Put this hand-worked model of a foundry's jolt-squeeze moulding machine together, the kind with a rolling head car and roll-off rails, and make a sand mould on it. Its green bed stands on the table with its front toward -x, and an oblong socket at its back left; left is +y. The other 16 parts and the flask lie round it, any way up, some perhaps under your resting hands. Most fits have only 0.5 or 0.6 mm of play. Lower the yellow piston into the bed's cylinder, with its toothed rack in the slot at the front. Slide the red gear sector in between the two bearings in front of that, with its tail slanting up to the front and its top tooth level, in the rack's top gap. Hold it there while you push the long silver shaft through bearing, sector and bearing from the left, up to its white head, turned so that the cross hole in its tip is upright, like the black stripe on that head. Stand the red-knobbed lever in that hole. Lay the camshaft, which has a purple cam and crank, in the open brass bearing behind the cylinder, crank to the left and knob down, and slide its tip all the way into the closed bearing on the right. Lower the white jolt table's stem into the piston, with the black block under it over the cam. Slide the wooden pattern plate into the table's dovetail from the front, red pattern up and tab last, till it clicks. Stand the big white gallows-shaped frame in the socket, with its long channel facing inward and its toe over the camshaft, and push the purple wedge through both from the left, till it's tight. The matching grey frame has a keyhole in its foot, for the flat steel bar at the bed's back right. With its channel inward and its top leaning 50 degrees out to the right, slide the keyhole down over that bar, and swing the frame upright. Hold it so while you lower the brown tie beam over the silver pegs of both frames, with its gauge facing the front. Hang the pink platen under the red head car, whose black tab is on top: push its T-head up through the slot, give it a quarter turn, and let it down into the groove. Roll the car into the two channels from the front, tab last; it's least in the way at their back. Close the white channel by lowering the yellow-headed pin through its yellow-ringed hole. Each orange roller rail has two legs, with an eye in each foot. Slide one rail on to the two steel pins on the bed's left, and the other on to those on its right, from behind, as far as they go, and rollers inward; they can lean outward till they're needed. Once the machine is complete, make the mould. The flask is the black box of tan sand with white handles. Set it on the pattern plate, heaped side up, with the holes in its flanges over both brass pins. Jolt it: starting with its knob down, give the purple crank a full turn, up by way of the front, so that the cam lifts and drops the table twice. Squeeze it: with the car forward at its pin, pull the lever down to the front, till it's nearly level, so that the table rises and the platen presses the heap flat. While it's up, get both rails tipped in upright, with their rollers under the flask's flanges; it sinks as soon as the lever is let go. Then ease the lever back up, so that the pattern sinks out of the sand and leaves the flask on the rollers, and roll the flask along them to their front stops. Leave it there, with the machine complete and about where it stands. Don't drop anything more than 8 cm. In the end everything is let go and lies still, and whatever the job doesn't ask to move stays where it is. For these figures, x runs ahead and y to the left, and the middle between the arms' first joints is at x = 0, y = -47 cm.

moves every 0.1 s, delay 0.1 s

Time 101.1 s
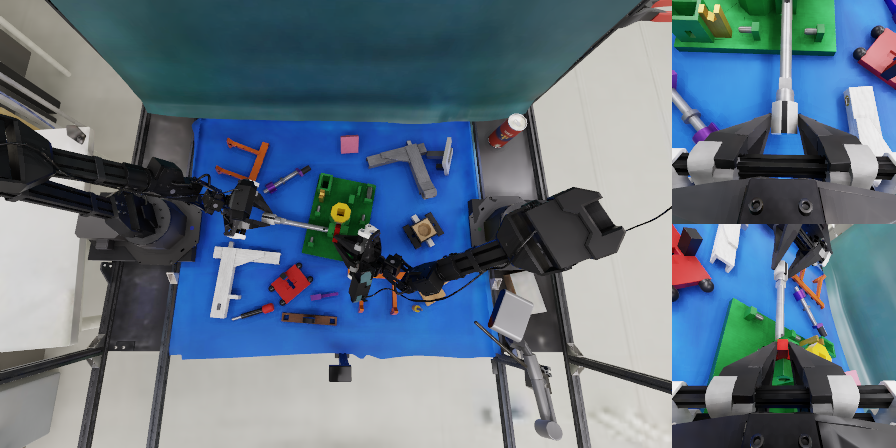C578 R503682278420534550513429569012 L459692293567573488483499401028

L513494501501501497490
L513492502501501496490
L514491501500501495490
L513491501500501496490
L513491501500501496490
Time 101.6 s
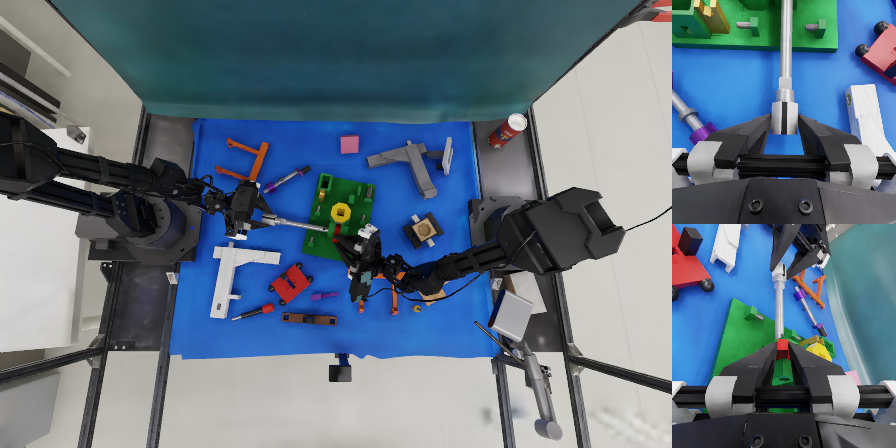C578 R503683279420534550513429569012 L459693293566574488483499401028

L513491502501501495490
L513490502501501495490
L513490501501501495490
L513490501500501495490
L513490501500500496490
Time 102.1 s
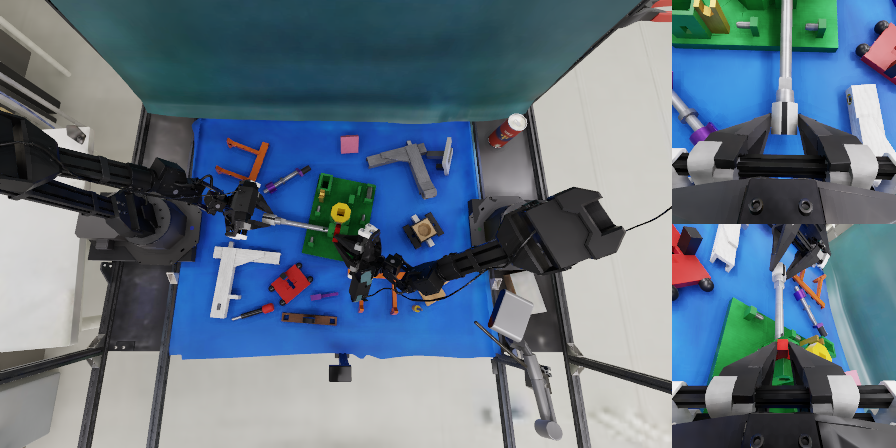C578 R503683279420534550513429569012 L459693293566574488483499401028

L513490501500500495490
L513489501501501495490
L513490501500500496490
L513490501500500496490
L512490501501501496490
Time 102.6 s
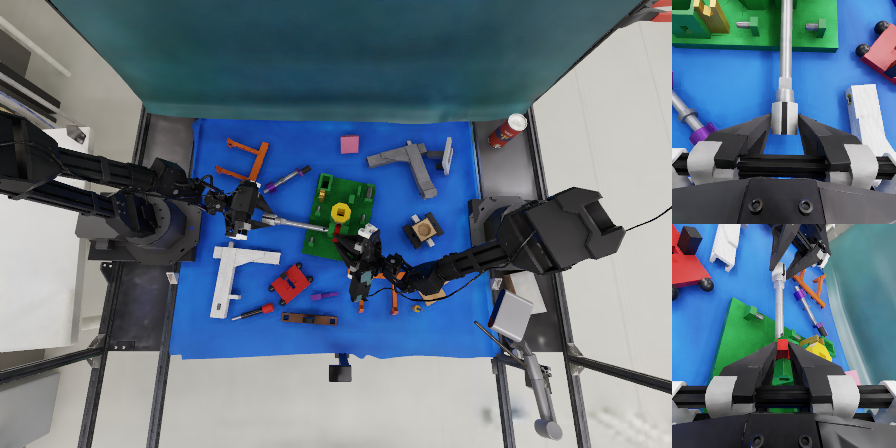C578 R503683279420534550513429569012 L459693293566574488483499401028

L513490501501501495490
L513490501501501495490
L513490501500501495490
L513490501500500495490
L513490501500500495490
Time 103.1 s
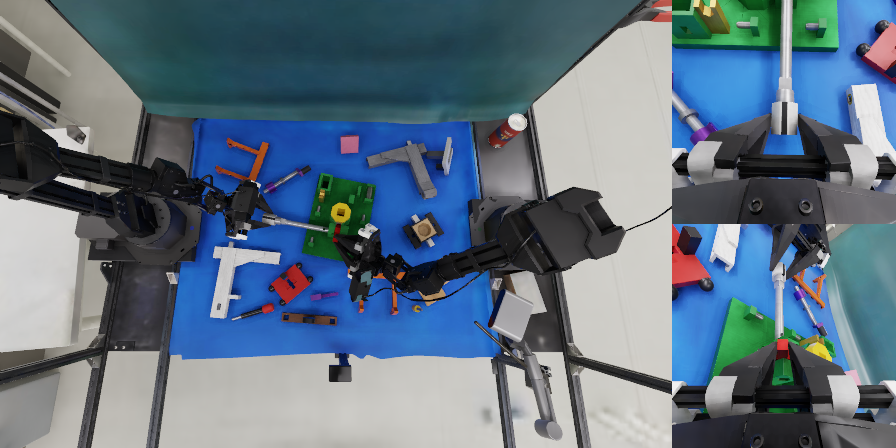C578 R503683279420534550513429569012 L459693293566574488483500402028

L513490501500500496490
L512490501500500496490
L513490501500501495490
L513490501500501495490
L513490501500501495490
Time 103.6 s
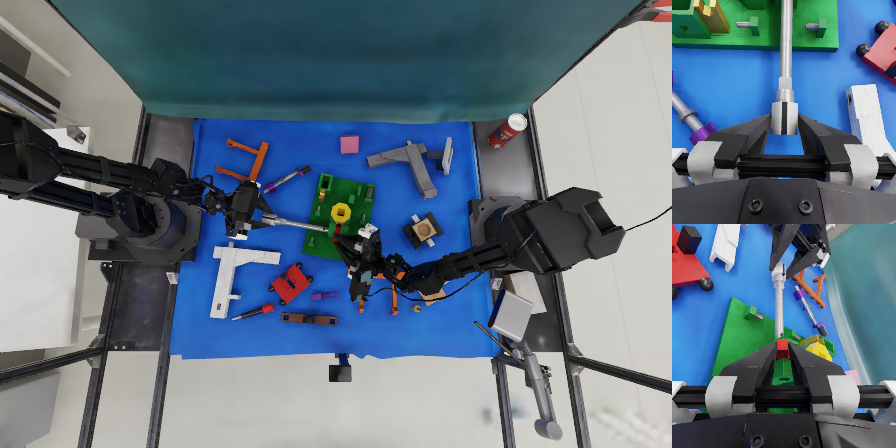C578 R503683279421534550513429569012 L459693293566574488483499401028

L508490502501501499490
L503490503502501503490
L503491503503502502490
L501492504504502500490
L499494504
L498494504
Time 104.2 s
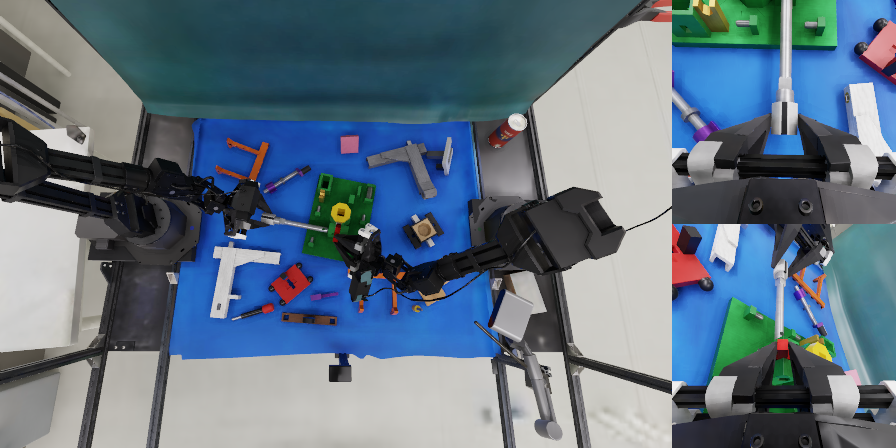C578 R503683279421534550513429569012 L459691293563576488482500402028

L498496504
L497498504
L499498503
L500498503
L502498502
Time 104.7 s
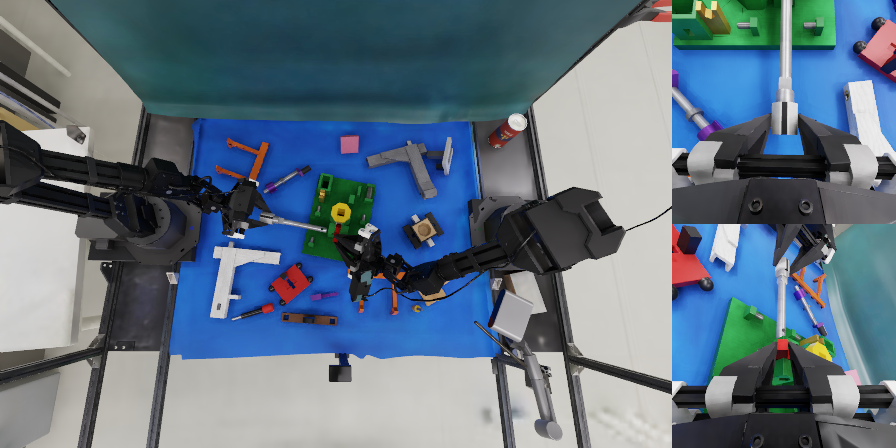C578 R503683279421534550513429569012 L458691293564576488481501402028

L504498502
L504498502
L503498502
L503498502
L503498502
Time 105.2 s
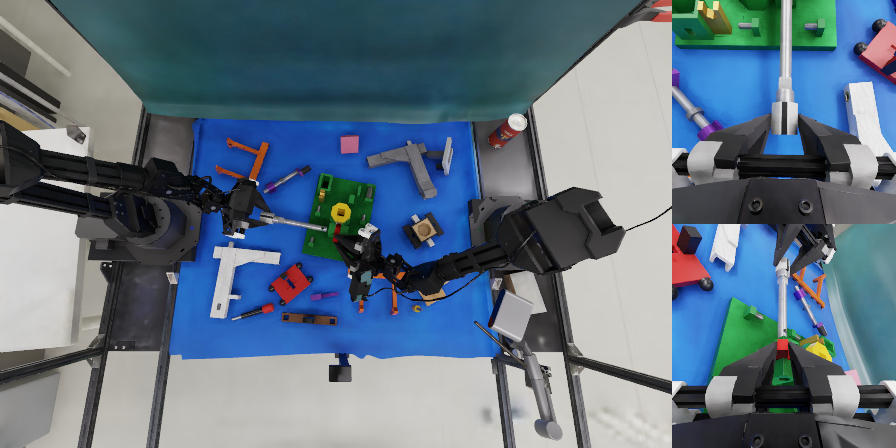C578 R503683279421534550513429569012 L459690294564576489482501402028

L503498502
L503499502
L503499502
L502499501
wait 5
L501500500
L502499500
L503499499
L503499499
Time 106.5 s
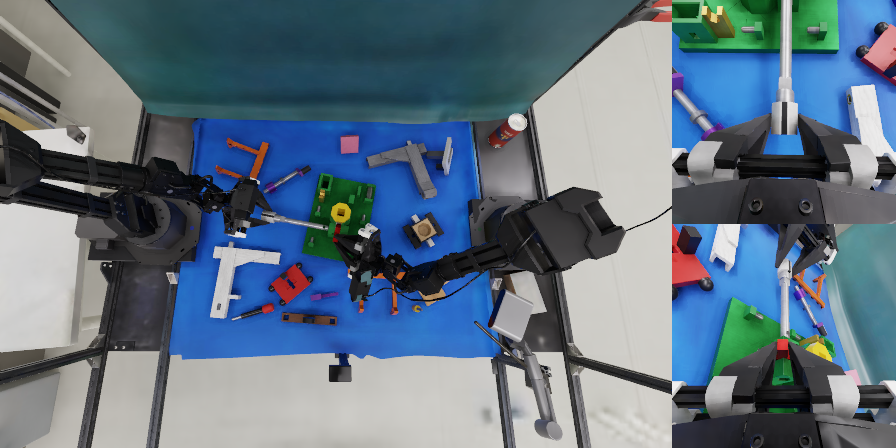C578 R503683279421534550513429569012 L460690294565576489482501402028

L504500498
L504500498
L504500498
L504500498
L505501498
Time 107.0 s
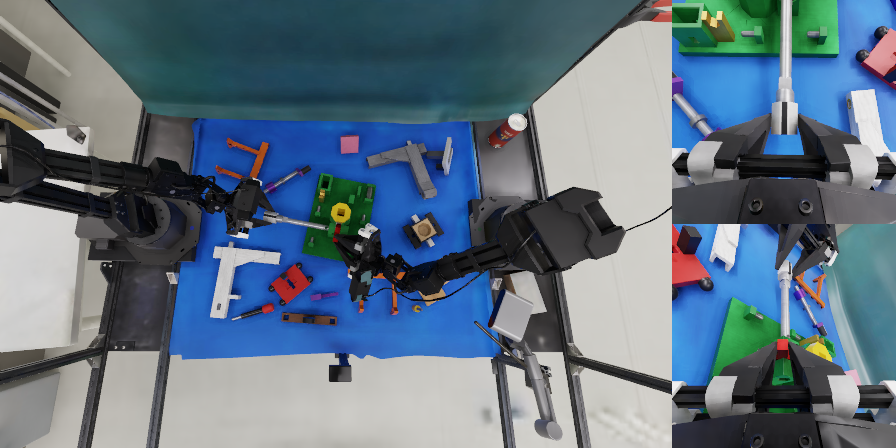C578 R503683279421534550513429569012 L461690294564576489482501402028

L505501498
L505501498
L505500499
L503500499
hold
